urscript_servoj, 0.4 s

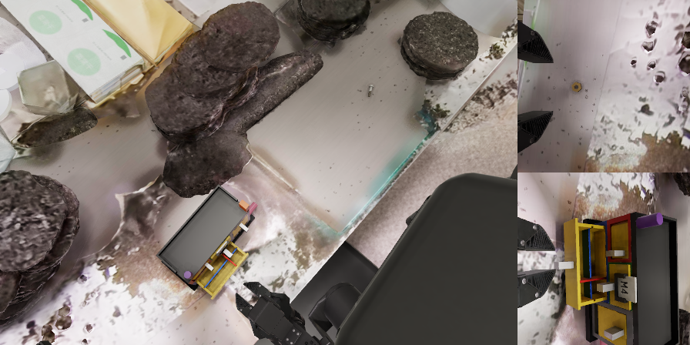R joints -4 -15 84 -97 -45 1 -76, 208 74 65, 70 7 -71, 9 -100 -1, 23. L joints -93 84 -127 -120 131 36 49, 247 350 143, 1 0 -100, 9 -100 0, 60. Camera 178 68 946, 22 -23 -95, -72 -69 0
servoj([-0.0650, -0.2583, 1.4591, -1.6999, -0.7814, 0.0203, -1.3311]) # right
rq_move(201) # right
servoj([-1.6210, 1.4721, -2.2113, -2.0864, 2.2884, 0.6293, 0.8549]) # left
rq_move(114) # left

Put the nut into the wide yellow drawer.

servoj([-0.0424, -0.2601, 1.4303, -1.7077, -0.7622, 0.0459, -1.3173]) # right
rq_move(199) # right
